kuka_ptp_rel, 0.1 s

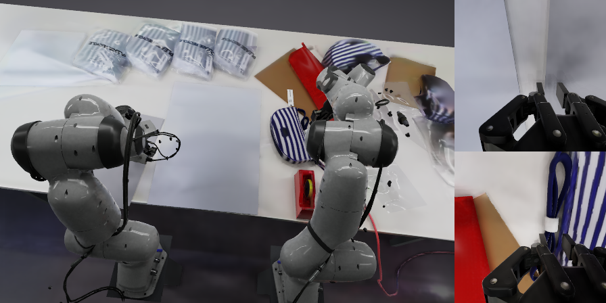R joints 4 40 -21 -92 31 116 -52, 638 -392 76, -11 29 -95, -33 89 31, 32. L joints -2 10 11 -152 -6 162 22, 410 380 27, 0 0 -100, 13 99 0, 28. Camera -105 -14 1126, 47 2 -88, 9 -100 2

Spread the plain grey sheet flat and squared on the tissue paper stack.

L: GRIP(28.2)
